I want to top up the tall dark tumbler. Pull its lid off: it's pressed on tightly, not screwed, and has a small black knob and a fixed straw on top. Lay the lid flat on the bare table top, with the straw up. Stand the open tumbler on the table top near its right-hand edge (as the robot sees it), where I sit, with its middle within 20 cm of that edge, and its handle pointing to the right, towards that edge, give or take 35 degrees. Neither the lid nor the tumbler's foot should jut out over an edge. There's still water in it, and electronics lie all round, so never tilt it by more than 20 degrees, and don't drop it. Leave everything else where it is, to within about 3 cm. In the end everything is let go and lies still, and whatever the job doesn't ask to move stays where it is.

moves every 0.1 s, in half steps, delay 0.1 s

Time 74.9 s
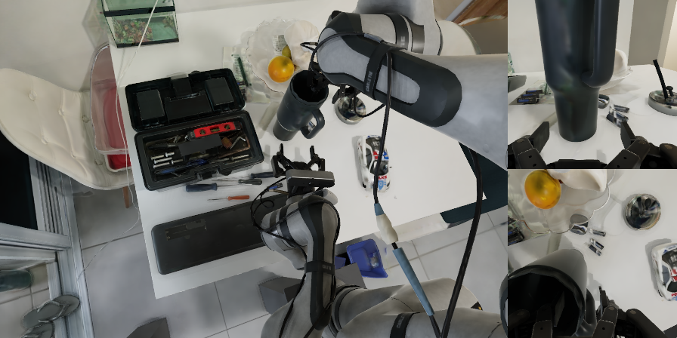C571 R570662350501600499597499478050e584548241 L564702336501521598600500499090e520646178

L496496493
R503498497 L496496493
R502496499 L496500495
R500496497 L497504497
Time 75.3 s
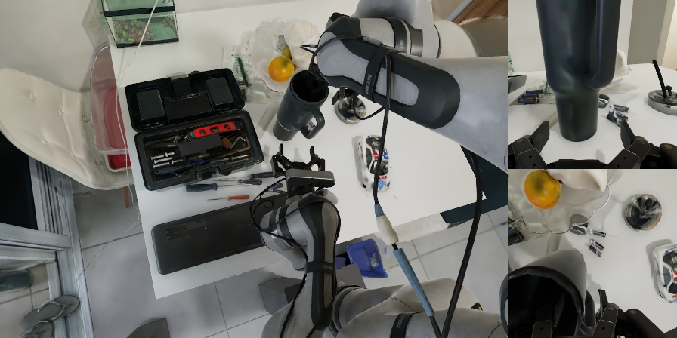C571 R570663350500600499598499478050e584548241 L563701336502522597600500498090e520644178

R500496497 L499506498
R500496497 L499508498
R500498497 L500506500
hold
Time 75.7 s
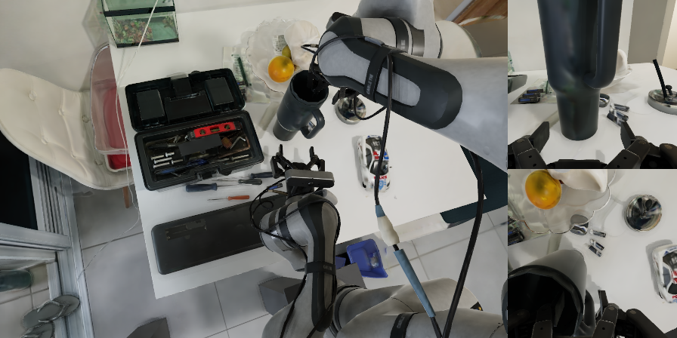C571 R570662350500600499598500478050e584548241 L563702335502523597600500498090e520644178

hold
hold
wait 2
R500500500500500500460
R500500500500500500460
